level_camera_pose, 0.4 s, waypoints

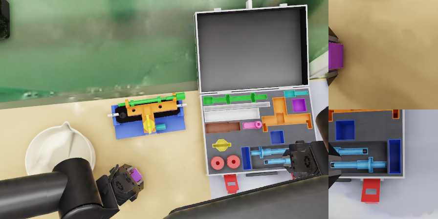R 326 798 -10, 2 100 -3, 7 -3 -100, 14. L -88 882 -56, 21 97 15, -61 1 79, 40. Camera 904, 0 99 15, 100 0 0
R582699247502600497507497400014 L478721236521597515439501579040

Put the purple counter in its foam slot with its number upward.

R582700247502600497507497400013 L478720236521597515439501579000
